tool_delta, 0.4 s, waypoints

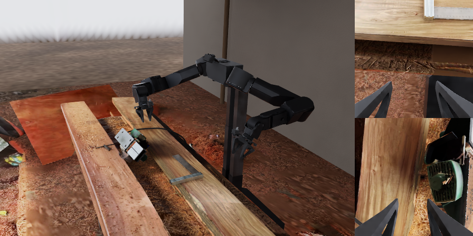R -183 661 1780, 18 94 -29, -85 0 -52, 42. L 298 712 1430, -50 83 -25, -46 0 89, 63. Base. Camera 898, 0 34 94, 100 0 0

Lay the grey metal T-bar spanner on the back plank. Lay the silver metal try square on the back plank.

R501500500500501499501 L499499500501499499499 B519499500
